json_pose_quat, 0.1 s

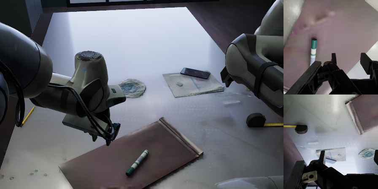R 355 -350 412, 50 -2 -86, 1 100 -1, 87. L 393 81 188, 12 -2 -99, 45 89 4, 49. Camera -363 13 880, 82 -8 -56, -9 -100 0
{"right": {"position": [0.355, -0.350, 0.412], "rotation": [0.261, 0.004, 0.965, -0.007], "gripper": 0.087}, "left": {"position": [0.393, 0.081, 0.188], "rotation": [0.062, 0.230, 0.971, 0.005], "gripper": 0.049}}

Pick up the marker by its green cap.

{"left": {"position": [0.405, 0.044, 0.164], "rotation": [0.042, 0.254, 0.966, 0.005], "gripper": 0.048}}
